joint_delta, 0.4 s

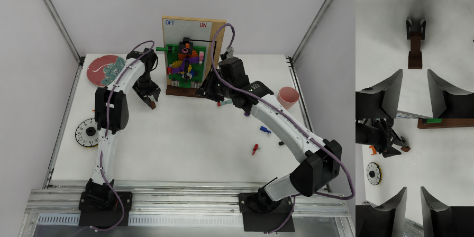R joints 32 86 81 -33 -2 44, 342 -56 260, 64 45 -62, 2 -82 -57, 24. L joints -17 140 128 -77 -3 -55, 434 155 57, 4 3 -100, 63 -78 0, 40. Camera -169 18 962, 49 2 -87, 1 -100 -1

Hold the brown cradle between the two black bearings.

R500500500500500500499 L503509468543506502501
